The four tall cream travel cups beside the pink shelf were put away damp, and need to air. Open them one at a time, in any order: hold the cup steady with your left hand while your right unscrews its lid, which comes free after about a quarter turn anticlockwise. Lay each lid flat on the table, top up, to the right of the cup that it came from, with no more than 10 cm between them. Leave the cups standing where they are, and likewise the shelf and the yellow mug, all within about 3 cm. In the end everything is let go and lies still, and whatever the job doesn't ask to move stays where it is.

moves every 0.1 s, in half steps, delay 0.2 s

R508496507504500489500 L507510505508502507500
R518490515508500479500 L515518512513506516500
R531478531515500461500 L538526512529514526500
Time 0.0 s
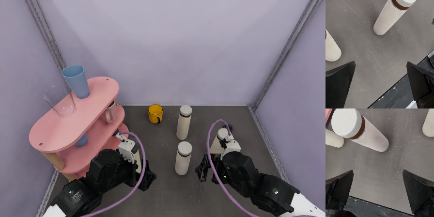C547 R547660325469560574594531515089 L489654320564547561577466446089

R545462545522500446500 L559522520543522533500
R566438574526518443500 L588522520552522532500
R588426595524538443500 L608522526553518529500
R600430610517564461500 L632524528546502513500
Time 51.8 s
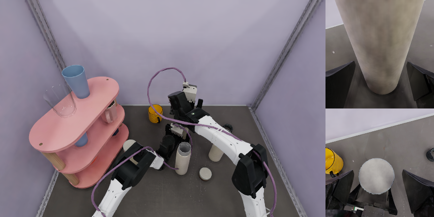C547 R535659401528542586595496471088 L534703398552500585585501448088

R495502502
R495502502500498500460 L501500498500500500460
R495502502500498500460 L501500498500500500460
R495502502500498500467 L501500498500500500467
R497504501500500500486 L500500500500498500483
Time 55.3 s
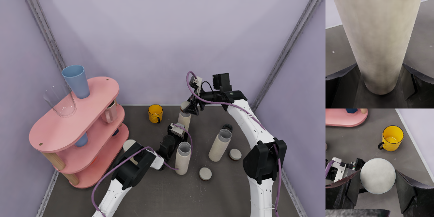C547 R532648399414540531532496595060 L534703398551500586586500449063

R496506492486492510490
R498522495484492509490
R498528499487494506490
R496524499490496505490
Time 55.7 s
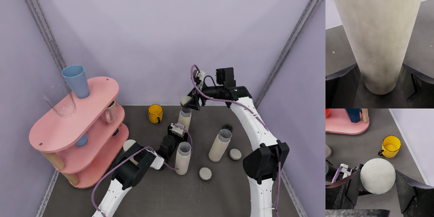C547 R531642398412537531531495595060 L534703398552500586586501448063

R498524499490496505490
R498524499490496505490
R497524501490494505490
R497524501490494505490
R497524501490496505490
R497522501492496505490
R497522501492494505490
R497524501492494505490
R497522501492494505490
R497522501492496505490
R497522501492494505490
R497522501492494505490
R497520501492496505490
R497520501492494505490
R497520501492494505490
R497520501492496505490
R497520501492496505490
R497520501492494505490
R497520501492494505490
R497520501492494505490
R497520501492494505490
R497520501492494505490
R497520501492496505490
R497518501492496504490
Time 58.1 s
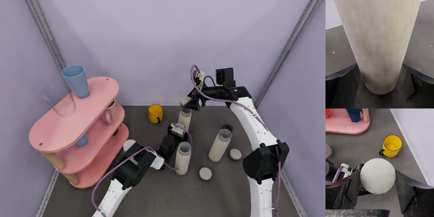C547 R531642398412537530531496595060 L534703398552500586586501448063

R499516502495498502490
R497510501
R500508500
R500508500
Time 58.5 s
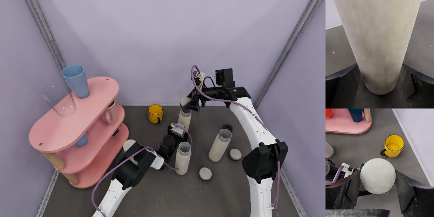C547 R531644398411536529530498595059 L534703398552500586586501448063

R515496499500498506490
R531484497500498511490
R573480500505500515490
R610472503511504517490
R623500501513504511490
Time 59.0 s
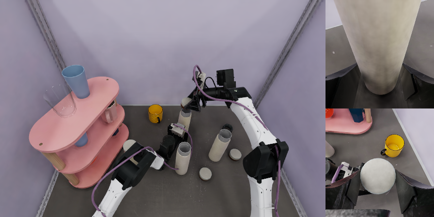C547 R535646399411535528530501595059 L534703398552500586586501448063

R621526501518502504490
R580594498512492496490
R541658498505484493490
R512684496504478491490
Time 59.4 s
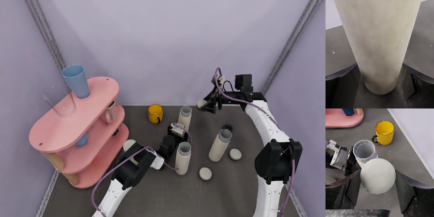C547 R557653401412532535538503593059 L534703398552500586586501448063

R501698496503476493490
R502694494503478493490
R501676492505480493490
R501638492508484496490
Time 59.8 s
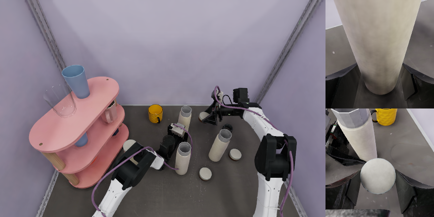C547 R559681400411538526530505595059 L534703398552500586586501448063

R502610494507486498490
R500584494506490500490
R502570494504492500490
R501556492504494501490
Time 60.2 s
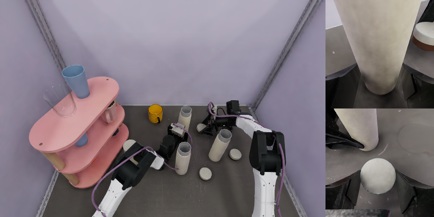C547 R559700400411541521525504597059 L534703398552500586586501448063

R502548490
R500546487
R500544487
R499540487
